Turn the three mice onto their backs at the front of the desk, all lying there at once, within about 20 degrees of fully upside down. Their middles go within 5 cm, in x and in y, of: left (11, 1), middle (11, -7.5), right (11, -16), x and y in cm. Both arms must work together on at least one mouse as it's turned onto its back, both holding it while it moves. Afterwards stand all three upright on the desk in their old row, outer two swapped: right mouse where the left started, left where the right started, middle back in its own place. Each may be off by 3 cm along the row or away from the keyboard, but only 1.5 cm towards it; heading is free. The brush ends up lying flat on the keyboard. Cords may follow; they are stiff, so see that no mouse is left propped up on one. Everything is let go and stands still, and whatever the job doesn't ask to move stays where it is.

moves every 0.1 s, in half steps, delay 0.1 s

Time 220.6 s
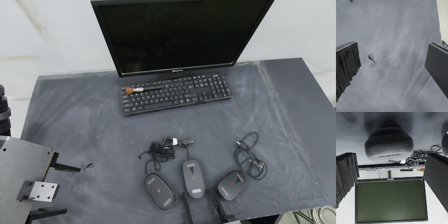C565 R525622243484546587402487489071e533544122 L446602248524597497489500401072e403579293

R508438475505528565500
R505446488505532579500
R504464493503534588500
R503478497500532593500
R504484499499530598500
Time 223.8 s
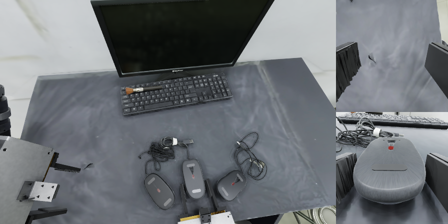C565 R524634252484528595598494518071e528557135 L446602248524597497489500401072e403579293

hold
hold
hold
R500500500499500498495
R500500500499500498495
R500500500500500500493
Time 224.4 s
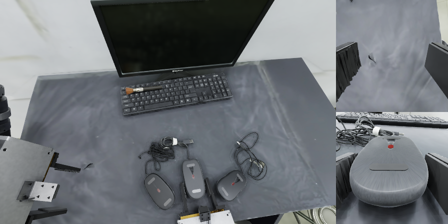C565 R524634252484528595598494518067e528557136 L446602248524597497489500401072e403579293

R500500500500500500493
R500500500500500500493
R500500500500500500493
R500500500500500500493
R500500500500500500495
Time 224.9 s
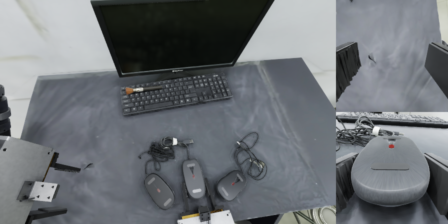C565 R524634252484528595598494518061e528557135 L446602248524597497489500401072e403579293

R500500500500500500506
R498480501501500498500
R499460502501500496500
R496438509505498486500
R494420516508496477500
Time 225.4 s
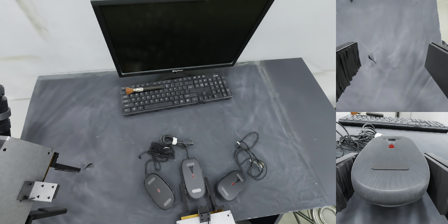C565 R523627253485528595597488519061e529553133 L446602248524597497489500401072e403579293

R488408524510494468500
R485402529514492459500
R483412536516490442500
R478422543516490427500
R471436547514488413500
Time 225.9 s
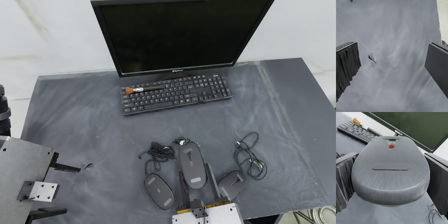C565 R519603262489522597577440523061e531549130 L446602248524597497489500401072e403579293

R466444552516486403500
R468456552515488399500
R468460552512490396500
R466472552509490394500
R467480554507490395500
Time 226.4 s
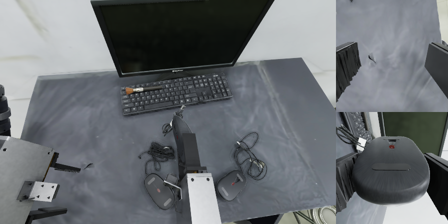C565 R511591276498518598485403517061e527561134 L446602248524597497489500401072e403579293

R465492555503490394500
R463500555502490392500
R464504553499490395500
R466512552498492397500
R472528543496492416500
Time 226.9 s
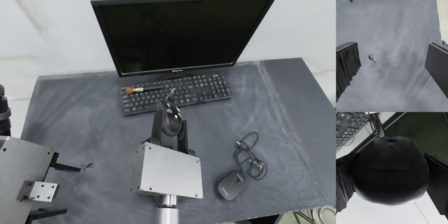C565 R502592291506515599407465511061e519566147 L446602248524597497489500401072e403579293

R479544530493494436500
R501560510489496459500
R518570491487496481500
R538568478483498492500
R552564470482500501500
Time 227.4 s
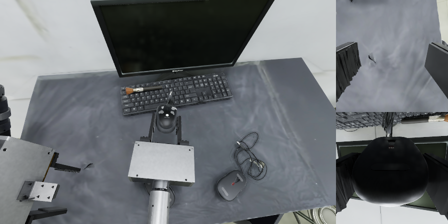C565 R504608292507524597400499508061e515564154 L446602248524597497489500401072e403579293

R552558472480500501500
R547556475477500500500
R540552479477500500500
R530552480478500502500
R520544482482500501500
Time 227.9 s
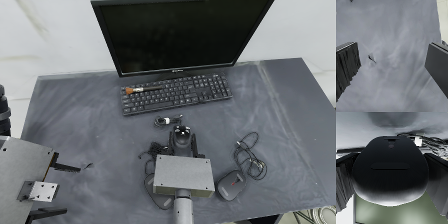C565 R515624285507542590400499508061e517552157 L446602248524597497489500401072e403579293

R512540482483500498500
R506534484487500499500
R501528487492500500500
R501524489
R500516494
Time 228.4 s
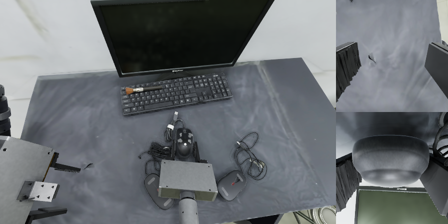C565 R518633281507552585400499508061e513545163 L446602248524597497489500401072e403579293

R501510496
R499504498
hold
hold
R500500500498500501514
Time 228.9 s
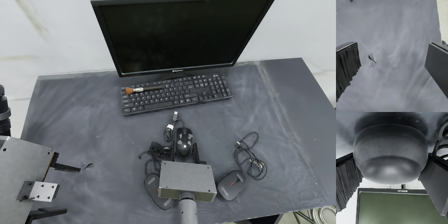C565 R518634281507553585400499509061e513546163 L446602248524597497489500401072e403579293

R500500500498500501511
R501502498
hold
hold
hold
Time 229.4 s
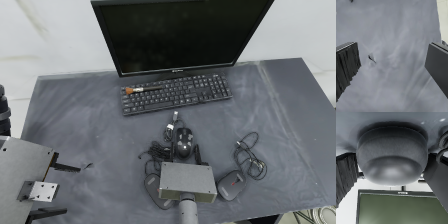C565 R518635280507554584400500509072e514545162 L446602248524597497489500401072e403579293

R499486488
R498472476
R499452465506504509500
R498436461513510517500
R495432458520516536500
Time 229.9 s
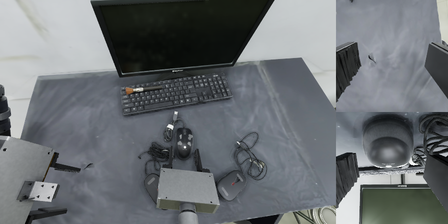C565 R517625274507550586401493512072e521545151 L446602248524597497489500401072e403579293

R503428456525522554500
R498442453526518574500
R495458452527514588500
R495468452520508598500
R494482448514500608500
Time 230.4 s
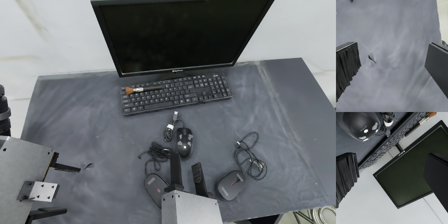C565 R514609262490527596437424515072e530554128 L446602248524597497489500401072e403579293

R494488448504496609500
R491492449493490607500
R489506451476486604500
R489516451465484600500
R490524453452486591500
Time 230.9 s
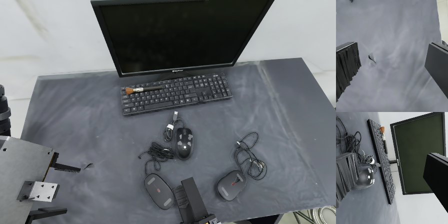C565 R511608248461513591534410527072e532551126 L446602248524597497489500401072e403579293

R491536451440486586500
R489538457439490574500
R490546461438492564500
R490542470449496551500
R498540476458500536500
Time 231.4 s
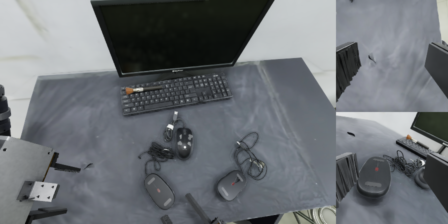C565 R508618237440525576573478565072e530547135 L446602248524597497489500401072e403579293

R498524486478500518500
R499506498
hold
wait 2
R494510508500498500500
R487522514
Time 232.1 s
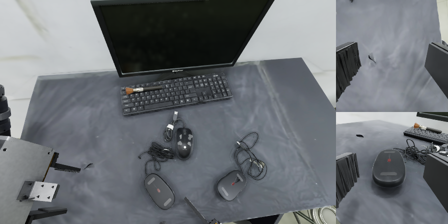C565 R507622235438528573574490567072e528549139 L446602248524597497489500401072e403579293

R482532519500496500500
R479536522
R479534522500496500500
R479530522
R483522521
